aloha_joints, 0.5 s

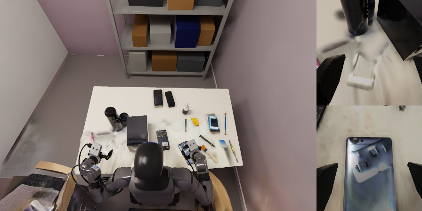R joints 15 -38 -15 -38 25 54 29, 203 -213 44, 59 30 -75, 44 -90 -1, 82. L joints 17 40 73 -50 -11 76 -82, 161 276 171, 75 -29 -59, -35 -94 2, 82. Camera -111 -33 1180, 48 1 -88, 2 -100 0
[0.292, 0.693, 1.279, -0.875, -0.187, 1.332, -1.425, 1.00, 0.261, -0.669, -0.265, -0.657, 0.442, 0.935, 0.500, 1.00]

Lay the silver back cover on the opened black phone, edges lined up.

[0.292, 0.693, 1.279, -0.875, -0.187, 1.332, -1.425, 1.00, 0.256, -0.687, -0.227, -0.654, 0.445, 0.947, 0.471, 1.00]
